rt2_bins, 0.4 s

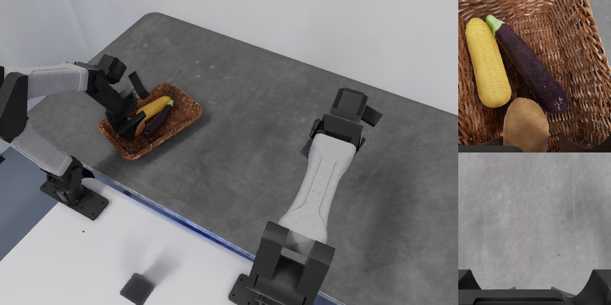R 295 -274 202, 55 4 -83, -14 -98 -14, 47. L 241 302 46, 31 -26 -92, -56 -83 4, 74. Camera -221 -313 895, 52 28 -81, 48 -88 0

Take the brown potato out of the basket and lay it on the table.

0 128 128 128 128 128 128 93 128 128 126 129 129 128 0
